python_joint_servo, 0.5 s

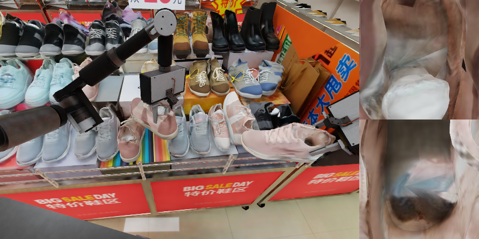R joints 150 -67 -93 -87 72 135 -52, 529 -312 228, -2 51 -86, 100 3 0, 74. L joints -152 -90 141 -87 -69 125 46, 542 155 205, -23 -1 -97, -84 50 20, 67. Torso joints 530. Base. Head 13 47. Camera 139 16 638, 67 13 -73, 23 -97 3
right.servo_j([2.621, -1.162, -1.628, -1.515, 1.260, 2.359, -0.914])
right.gripper.move(0.074)
left.servo_j([-2.646, -1.573, 2.465, -1.510, -1.204, 2.189, 0.799])
left.gripper.move(0.067)
torso.move(0.530)
base.move(0.000, 0.000, 0.000)
head.move(0.221, 0.814)

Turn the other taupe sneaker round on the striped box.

right.gripper.move(0.033)
left.servo_j([-2.586, -1.567, 2.545, -1.647, -1.155, 2.299, 1.391])
left.gripper.move(0.026)
head.move(0.219, 0.814)
